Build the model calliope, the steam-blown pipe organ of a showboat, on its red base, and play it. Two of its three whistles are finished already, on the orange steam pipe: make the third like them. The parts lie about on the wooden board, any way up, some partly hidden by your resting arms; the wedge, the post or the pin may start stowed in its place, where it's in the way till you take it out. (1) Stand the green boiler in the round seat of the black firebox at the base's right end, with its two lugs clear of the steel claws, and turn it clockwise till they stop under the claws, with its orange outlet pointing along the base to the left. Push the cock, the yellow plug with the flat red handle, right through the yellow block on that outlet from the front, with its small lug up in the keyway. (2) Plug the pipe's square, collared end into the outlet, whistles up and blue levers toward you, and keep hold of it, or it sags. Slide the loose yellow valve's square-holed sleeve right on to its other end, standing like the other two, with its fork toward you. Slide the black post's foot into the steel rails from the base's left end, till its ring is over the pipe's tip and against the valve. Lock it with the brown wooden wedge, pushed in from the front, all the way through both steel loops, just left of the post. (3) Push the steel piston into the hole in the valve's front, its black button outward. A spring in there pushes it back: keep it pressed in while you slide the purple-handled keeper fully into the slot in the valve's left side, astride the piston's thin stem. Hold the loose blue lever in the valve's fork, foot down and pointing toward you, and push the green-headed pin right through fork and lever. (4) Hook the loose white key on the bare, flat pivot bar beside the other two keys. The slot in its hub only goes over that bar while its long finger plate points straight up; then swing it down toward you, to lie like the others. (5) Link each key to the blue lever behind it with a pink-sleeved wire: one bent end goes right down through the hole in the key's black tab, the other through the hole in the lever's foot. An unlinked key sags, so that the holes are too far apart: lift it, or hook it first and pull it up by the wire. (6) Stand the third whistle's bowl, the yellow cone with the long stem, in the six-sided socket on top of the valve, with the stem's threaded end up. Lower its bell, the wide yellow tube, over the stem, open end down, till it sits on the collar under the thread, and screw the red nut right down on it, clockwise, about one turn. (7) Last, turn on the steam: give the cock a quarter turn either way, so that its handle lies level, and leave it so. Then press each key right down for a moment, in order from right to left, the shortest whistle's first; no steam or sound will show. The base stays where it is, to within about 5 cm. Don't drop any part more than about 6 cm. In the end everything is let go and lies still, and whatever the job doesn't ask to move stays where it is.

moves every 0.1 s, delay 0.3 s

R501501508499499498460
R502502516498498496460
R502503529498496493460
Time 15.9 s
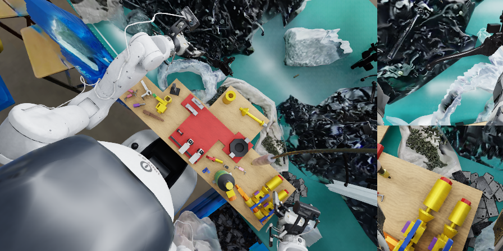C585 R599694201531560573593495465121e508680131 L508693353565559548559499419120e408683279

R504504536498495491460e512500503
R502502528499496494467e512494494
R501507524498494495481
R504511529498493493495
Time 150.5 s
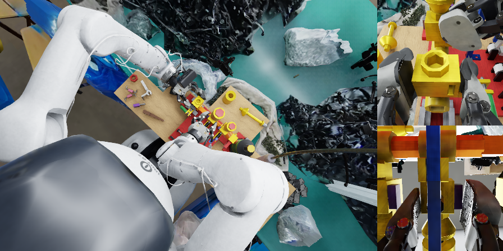C585 R524701275556558559427500569044e530598230 L513699287572511432432495427046e439619319

L503498495
L502498496
L501498497
L501498497
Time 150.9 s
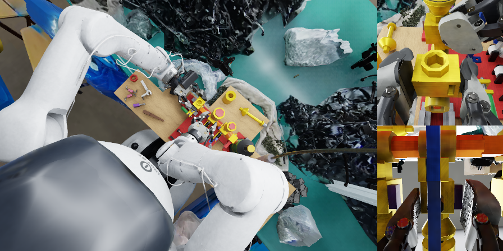C585 R524701275556558559427500569044e530598230 L514699286572511432432495427046e439619319

L501498497
L501498497
L501498497
L501498497
L501498497
L501498498
L501498498
L501498498
L501498497
L501499498500500500514
L500499499500500500510
L500499499500500500508
L501500503
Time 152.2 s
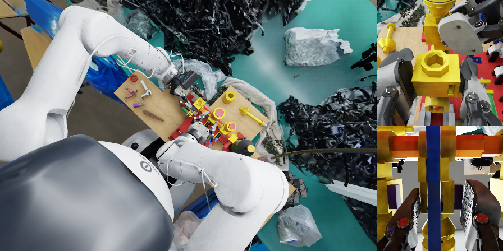C585 R524701275556558559427500569044e530598230 L514699286572511432432495427046e440619319

L501500504
L501500504
L501500504
L501500504
L501500504
L501501503
L501501502
hold
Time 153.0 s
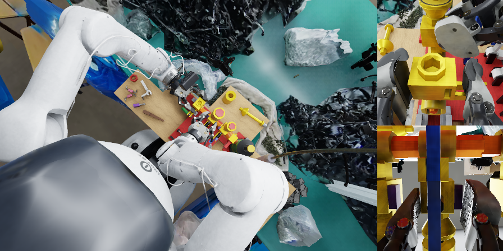C585 R524701275556558559427500569044e530598230 L514699285572511431431495428055e440619319

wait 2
L495498506
L489496510
L486495513
L486495513
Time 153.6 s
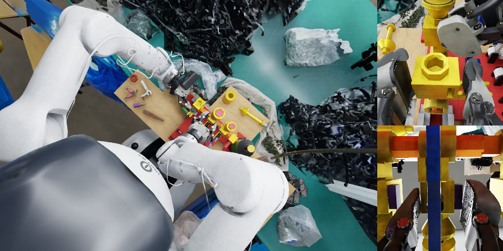C585 R524701275556558559427500569044e530598230 L514699286572511432432495427055e439619319

L486497513500499501500
L486498512501498502500
L480498517502497504500e477489508
L475498522503496505500e471485509
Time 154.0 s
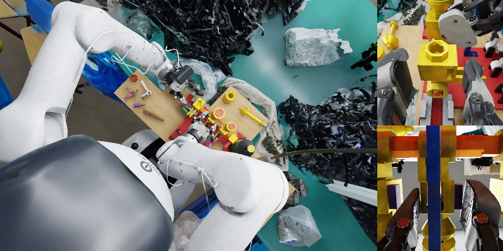C585 R524701275556558559427500569044e530598230 L509697291572511432432495427055e436617320

L473497526503495506500
L472499524504495507500
L474499523504495506500
L474501522504494507500
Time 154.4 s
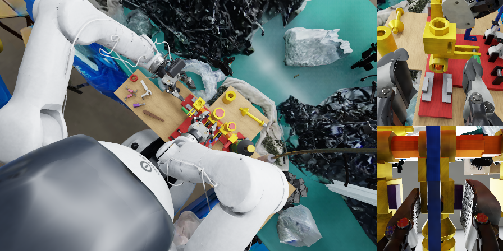C585 R524701275556558559427500569044e530598230 L500697298574518436436494424055e428612323

L472504523505493508500e473485502
L473504522505494508500e473487501
L475508521505492509500
L476513521507491510500
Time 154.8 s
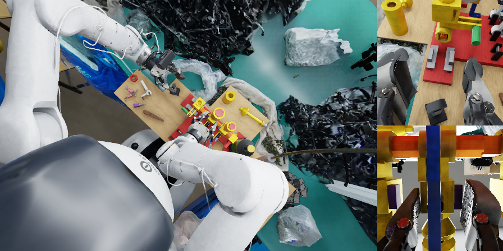C585 R524701275556558559427500569044e530598230 L490698308577530443442493419055e420605324

L483510512504494507500
L488513507504494508500
L489522506507491511500
L493529500508490512500
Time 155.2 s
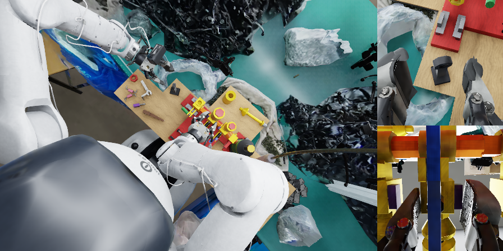C585 R524701275556558559427500569044e530598230 L480702316578544455453493412055e412600324

L499529494506492511500
L501520491503495507500e501504501
L503516490502497505500e500506501
L505515492502496504500
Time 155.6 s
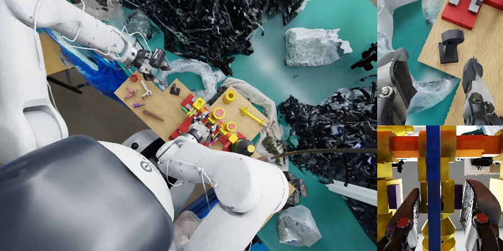C585 R524701275556558559427500569044e530598230 L477712319575559470465496406055e412598323

L506513491502497504500
L505511491501498503500
L504508493501499502500
L503507494
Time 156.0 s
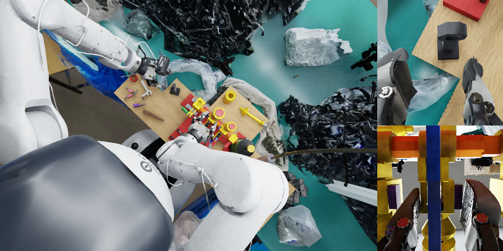C585 R524701275556558559427500569044e530598230 L478719317571566478472498404055e413600324

L503506494500499502500
L503506495
L504505494501499501500
L503506495
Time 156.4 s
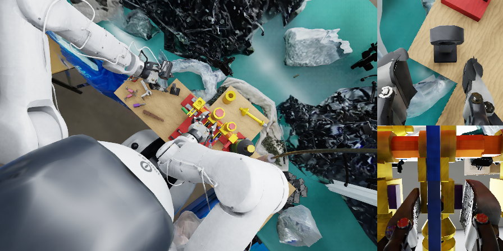C585 R524701275556558559427500569044e530598230 L479722315570569480474499403055e416601324

L502504494
L501502497
hold
hold
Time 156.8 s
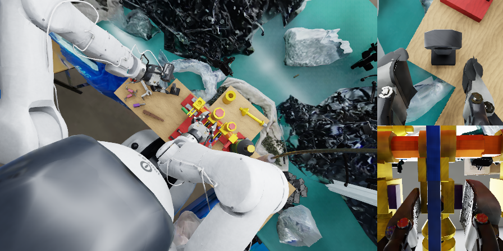C585 R524701275556558559427500569044e530598230 L480724314569570482475500403055e417603324

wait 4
L505504496499500500481
L509508494498500499481
L509508494498500499487
L507508496
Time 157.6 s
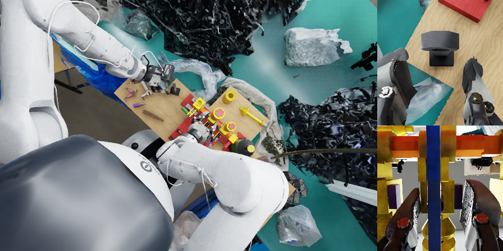C585 R524701275556558559427500569044e530598230 L481725313569570482475499403051e418603324

L506507497
L505506498
L503503499
L503503499
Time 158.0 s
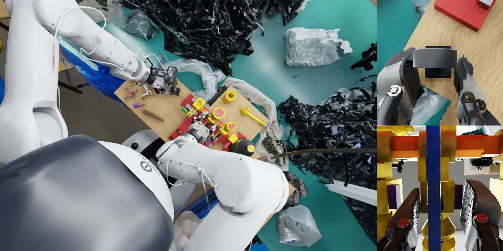C585 R524701275556558559427500569044e530598230 L484728311570569481476498403036e420607324

L505505499
L505506499
L504504499
L502502500e509501498
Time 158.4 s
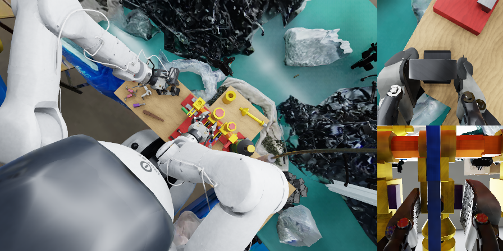C585 R524701275556558559427500569044e530598230 L486729310570569481476497403036e422609324

Le508500498
hold
hold
L499500501500500500464
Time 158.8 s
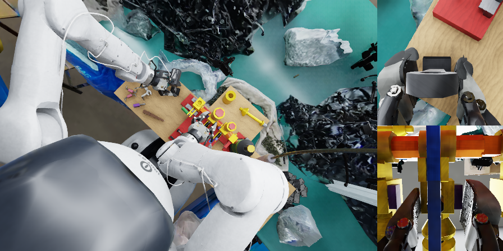C585 R524701275556558559427500569044e530598230 L487731310570569480476497403036e424610324

L500500501500500500464
L500500500500500500477
L499500500500500500481
L499500500500500500481
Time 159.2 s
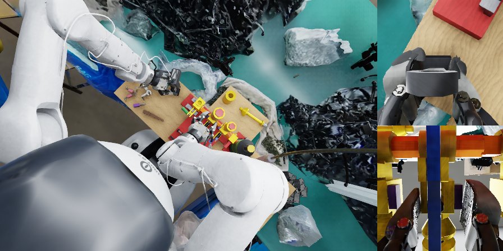C585 R524701275556558559427500569044e530598230 L487731310570569480475497403021e424610324

L500500500500500500481
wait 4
L500493500
L500486500
L500482500
L499482500
L501489498500503500490
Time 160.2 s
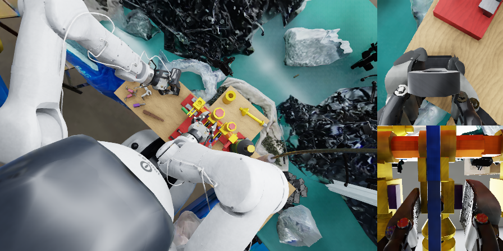C585 R524701275556558559427500569044e530598230 L487729310570569481475498403019e424608324

L504497496500505500490
L507501493500509500490
L509501491500512500490
L512502490500515500490
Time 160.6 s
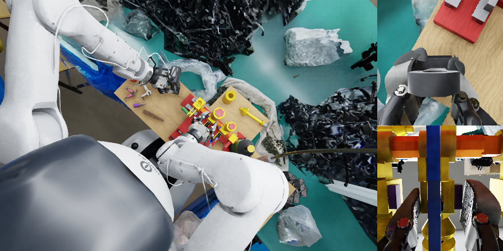C585 R524701275556558559427500569044e530598230 L487724310569569479473498404019e423603323

L514502489500517501490
L515502489500516501490
L513501491500514500490
L510502492500511500490
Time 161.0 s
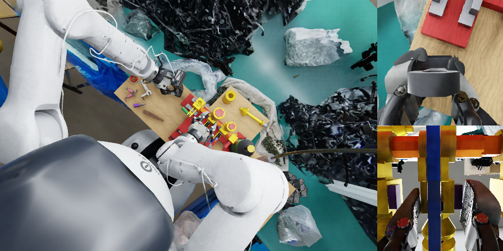C585 R524701275556558559427500569044e530598230 L491725306563570466456497410019e429604322

L508502494500509500490
L507501494499508500490
L506501495500507500490
L505501496500505500490
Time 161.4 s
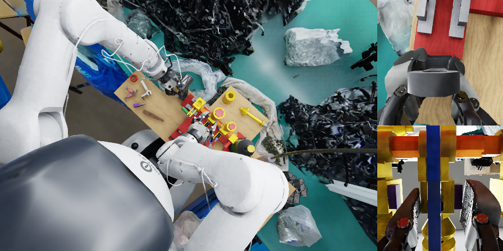C585 R524701275556558559427500569044e530598230 L495725303556570455440496420019e435606320

L505500495500505500490
L505501495500506500490
L504500496499504500490
L502500498
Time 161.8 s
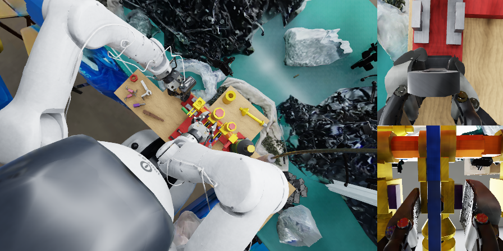C585 R524701275556558559427500569044e530598230 L497726301551570450433496426019e439607319

hold
hold
hold
hold
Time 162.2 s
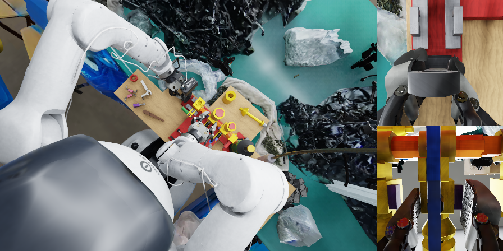C585 R524701275556558559427500569044e530598230 L498726300549570448430496429019e440608318

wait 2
L501502499
L503503498501500499490
L504504498
L503504497
L502502498
L502501499
L502501499
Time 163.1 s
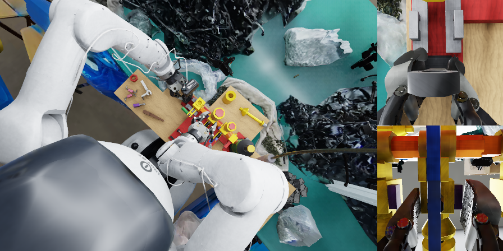C585 R524701275556558559427500569044e530598230 L499727299549570448430497429019e441609318

L502501498e508498496
L502500498e509498495
L500501499
L500501499
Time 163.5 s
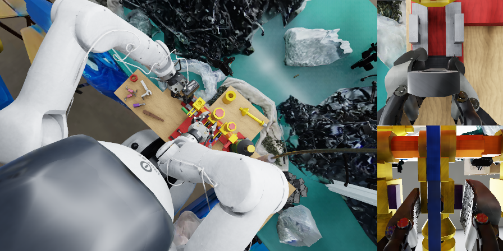C585 R524701275556558559427500569044e530598230 L500727298550570448430497429019e442610317

L501500499
hold
hold
hold
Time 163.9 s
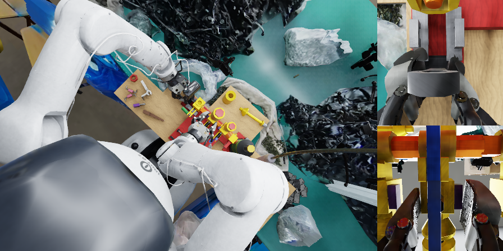C585 R524701275556558559427500569044e530598230 L501727298550570448430497429019e444609316

hold
L500500499500500500514
L500500499500500500510
L500500500500500500508
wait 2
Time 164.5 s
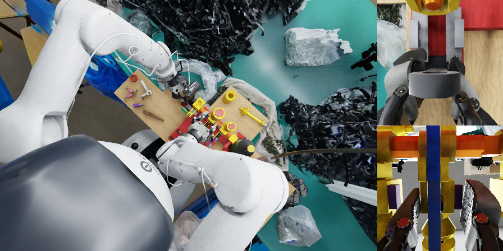C585 R524701275556558559427500569044e530598230 L501727297549570448430497429024e444609316

hold
L497498505
L493497508
L491497510
L494499506
L495499504
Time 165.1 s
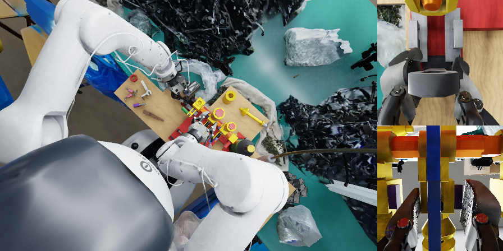C585 R524701275556558559427500569044e530598230 L501727298549570448430497429028e444609316

L494498504
L493498506
L493498506
L493499506
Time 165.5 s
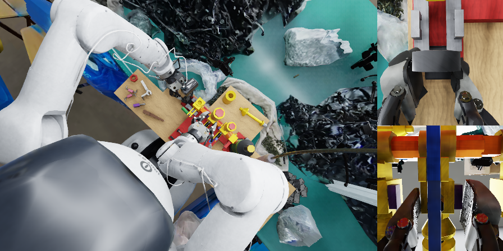C585 R524701275556558559427500569044e530598230 L499726300550570448430497429028e442608317

L495499504
L497500502
Le504499498
Le504499498
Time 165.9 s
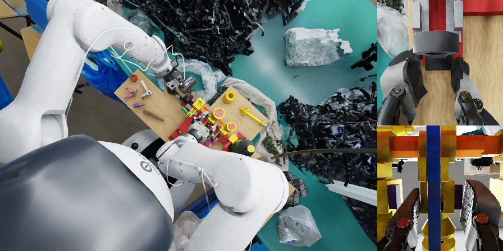C585 R524701275556558559427500569044e530598230 L497725302550570448430497429028e441607317

hold
hold
hold
hold
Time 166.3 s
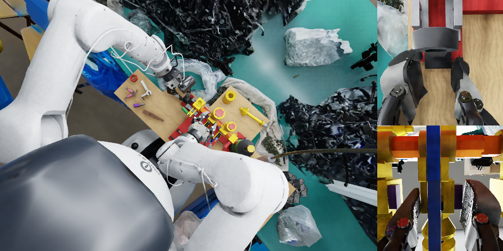C585 R524701275556558559427500569044e530598230 L496725302550570448430497429028e442607317

hold
L500500500499498501471
L500500500497496503471
L499500500495493505483
L500500500494491506500
L501500499492489508500
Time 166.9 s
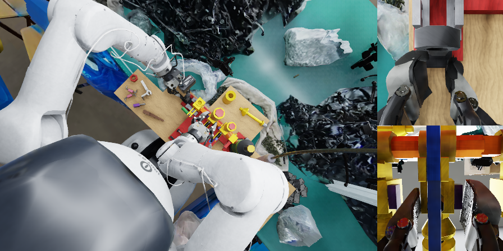C585 R524701275556558559427500569044e530598230 L496725302550570448431495427008e442607317

L501500499490487509500
L501500500490487510500
L500500500491487510500
L501500499491487509500
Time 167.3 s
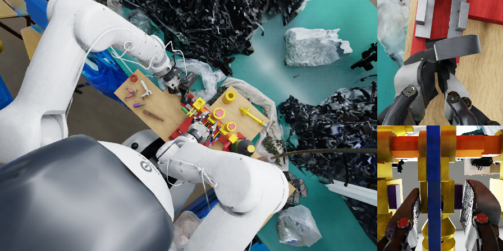C585 R524701275556558559427500569044e530598230 L496725302550570449444481419000e441607317

L500500498490487509500
L499501499490487510500
L498501499490487510500
L499501500491487510500
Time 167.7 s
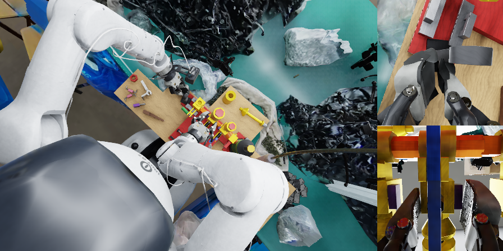C585 R524701275556558559427500569044e530598230 L497725302551569449465463414000e442607317

L499501500491488510500
L499500499490488510500
L499500500491487510500e492501504
L499501500491487510500e488502507
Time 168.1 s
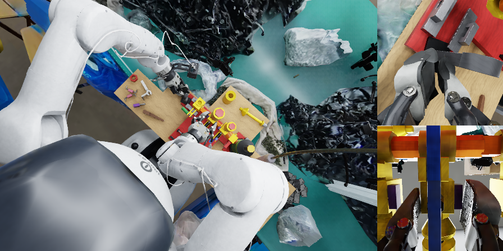C585 R524701275556558559427500569044e530598230 L497725302551569449489447416000e442607317

L502499498490486509500
L501500498490487509500
L500500498490487509500
L500500499490487509500e487504507
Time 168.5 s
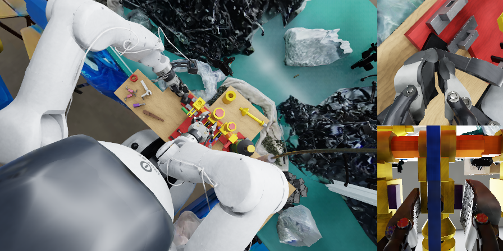C585 R524701275556558559427500569044e530598230 L497725302551570450514436424000e441607318

L500500499490487509500e485504507
L502499499491488507500
L502499499493490507500
L501500499495493505500
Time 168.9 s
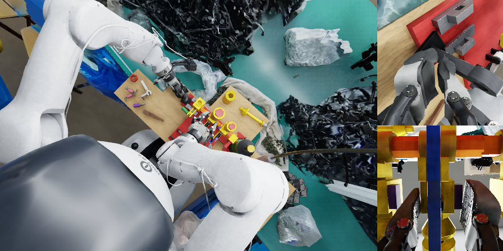C585 R524701275556558559427500569044e530598230 L496725302551570450537430439000e438608319

L501499499496495503500
L500499499497497502500
hold
hold
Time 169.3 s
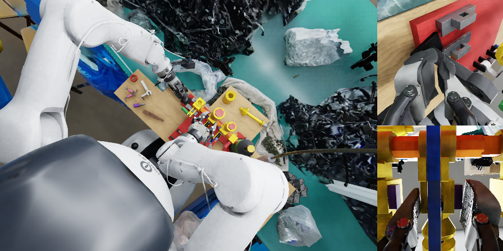C585 R524701275556558559427500569044e530598230 L497725302551570450550429451000e436608320

hold
hold
R499500500501500499490
R497501500501500497490
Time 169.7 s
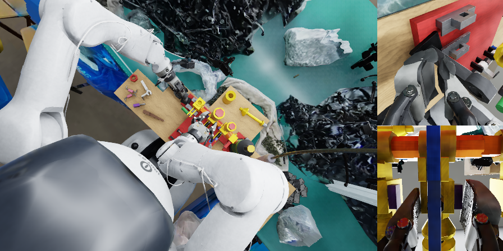C585 R524701275556558559427500569044e530598230 L497725302551570450552428453000e436609320

R497501501
hold
hold
hold
hold
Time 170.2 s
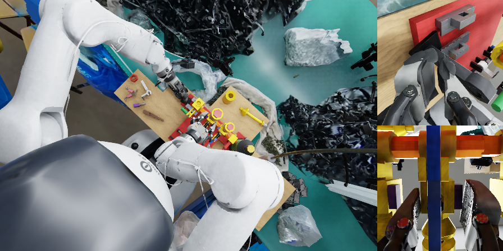C585 R523702275557557559427501569044e529599231 L497725302551570450552428453000e436609320

L502503499
L503506498
L506505494
L509502492
L511500490
L510500490
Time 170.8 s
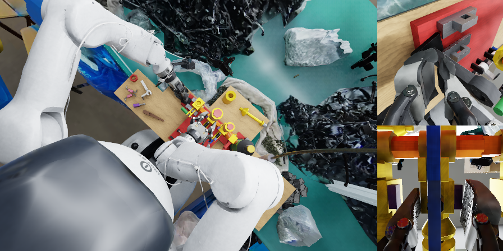C585 R523701275557557559428501569044e529599232 L498726301551570450552428453000e436610320

L506500493e510497495
L505500493e510497495
L504500494
L505500494
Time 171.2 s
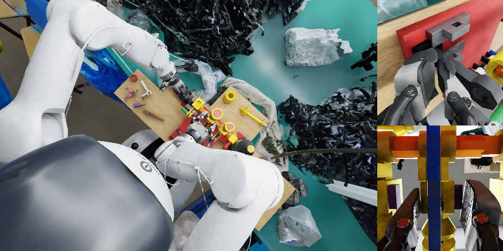C585 R523701275557556559428501569044e529599232 L502726298551570450552428454000e439610319

L505499494
L506499494
L506500494
L505500495
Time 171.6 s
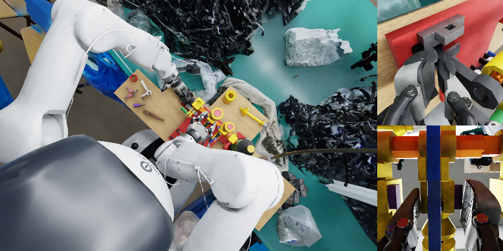C585 R523701275557556560427501569044e529599232 L503726297551570450552428453000e441610318

L502500497e507498496
Le506497496
hold
hold
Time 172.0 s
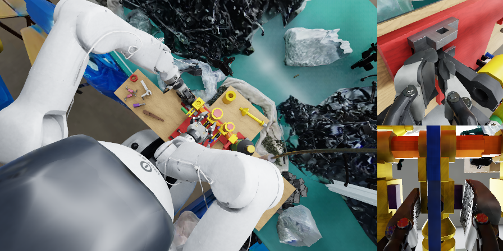C585 R523701275557556560427501569044e529599232 L505726295551570450552428454000e443610317

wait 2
L502500498
L504500496
L505500495
L506499494
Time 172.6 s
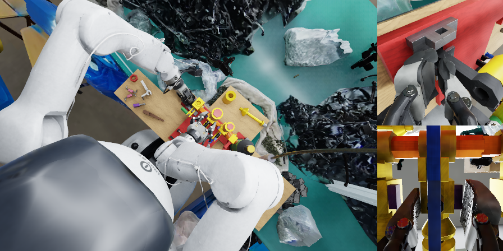C585 R523701275557556560427501569044e529599232 L505726294551570450552428453000e444610316

L504499496
L503498496
L503498496
L503498496
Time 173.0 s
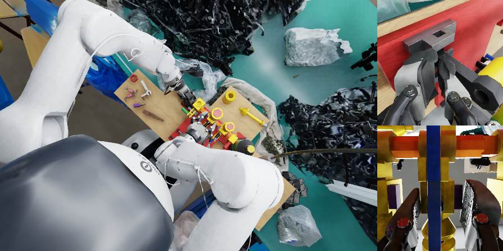C585 R523701275557556560427501569044e529599232 L506727294551570450552429453000e445609316

L503499496
L503499496
L503498496
L503498496
L503499496
L503499496
L503498496
L503498496
L503499496
R501499499501500501490 L503499496
L503499496
L503498496
L503498496
L503499497
L503499497
